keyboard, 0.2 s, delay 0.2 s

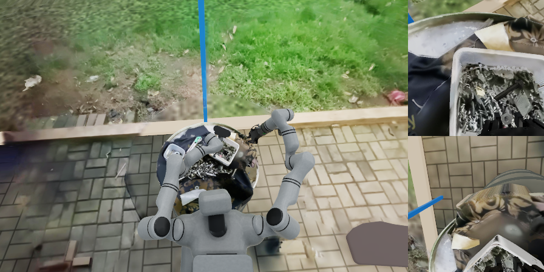R 245 1039 675, -30 93 23, 3 25 -97, 21. L 94 1159 659, 19 92 34, 87 0 -49, 25. Camera 1204, -1 83 56, 100 2 0

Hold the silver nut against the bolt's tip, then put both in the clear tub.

L> a3 r16 s5
